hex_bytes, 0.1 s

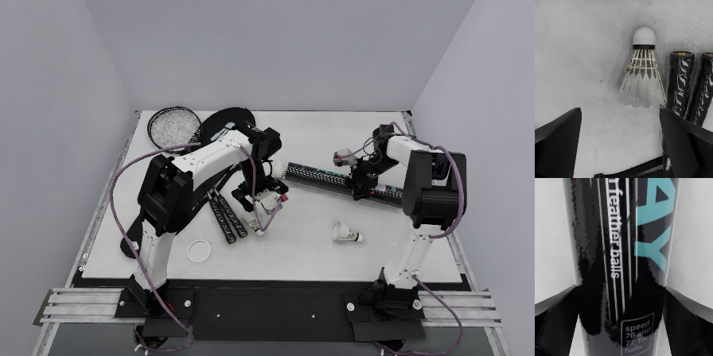R 295 825 526, -42 90 12, 26 0 97, 68. L -34 758 437, 21 92 -34, -84 -1 -54, 76. Camera 854, -1 82 57, 100 1 0

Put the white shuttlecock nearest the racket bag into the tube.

7ED7FC7E77F07CA80F8948017F98028008008001DC
